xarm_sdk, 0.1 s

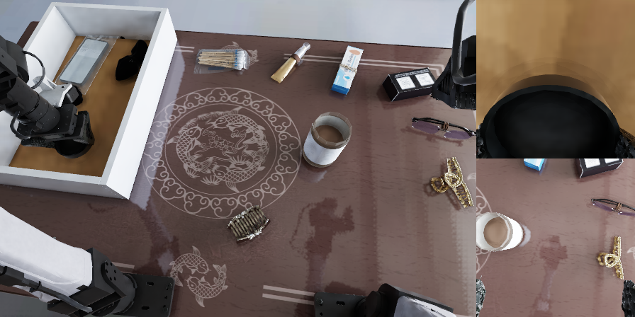R 276 -274 301, 44 0 -90, 1 -100 0, 94. L 290 400 61, 0 0 -100, 18 -98 0, 78. Camera 48 -11 571, 40 7 -91, 9 -100 -4
right.set_servo_cartesian([276.5, -273.8, 301.5, 179.8, -26.2, 0.4])
right.set_gripper_position(850)
left.set_servo_cartesian([290.1, 400.2, 61.1, 179.9, 0.3, 10.6])
left.set_gripper_position(704)

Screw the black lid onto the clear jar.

right.set_servo_cartesian([276.6, -250.8, 301.5, 177.9, -38.4, 12.0])
left.set_servo_cartesian([285.4, 378.6, 136.8, 178.2, -6.4, 10.3])
left.set_gripper_position(530)
